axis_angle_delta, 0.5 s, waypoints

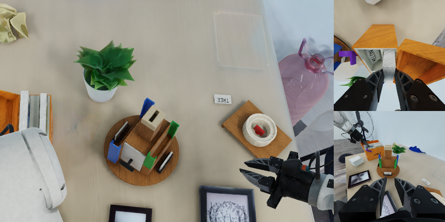R 336 -217 232, 50 70 -51, 82 -57 1, 20. L 430 310 155, 58 1 -81, -1 100 0, 18. Camera 11 193 1170, 45 -21 -87, -9 -98 19

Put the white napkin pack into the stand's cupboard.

right position: 0.0 0.0 0.0; rotation: -0.69 -0.67 -0.28 0.1; gripper: 2.0
left position: -0.9 0.0 1.2; rotation: -0.50 0.84 0.20 0.3; gripper: 2.9
